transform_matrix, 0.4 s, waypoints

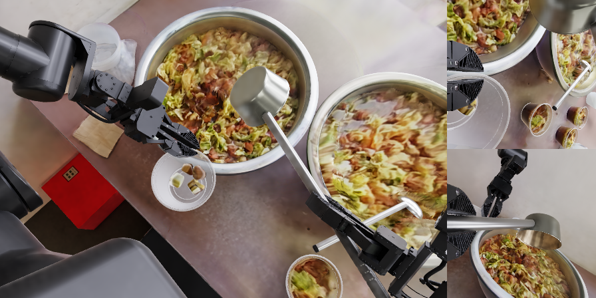R 342 -70 368, 1 95 -33, 50 -29 -82, 20. L 272 202 261, 25 -70 -67, -87 -46 16, 9. Camera 171 10 962, 21 19 -96, 67 -74 0
right matrix: 0.866 0.499 0.013 0.342 0.152 -0.288 0.945 -0.070 0.476 -0.817 -0.325 0.368; gripper: 0.020
left matrix: 0.417 -0.874 0.248 0.272 -0.545 -0.459 -0.702 0.202 0.727 0.158 -0.668 0.261; gripper: 0.009

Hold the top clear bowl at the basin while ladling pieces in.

right matrix: 0.931 0.274 0.239 0.324 -0.159 -0.285 0.945 0.059 0.327 -0.919 -0.222 0.281; gripper: 0.000
left matrix: 0.567 -0.704 0.428 0.205 -0.402 -0.690 -0.602 0.225 0.719 0.170 -0.674 0.192; gripper: 0.000
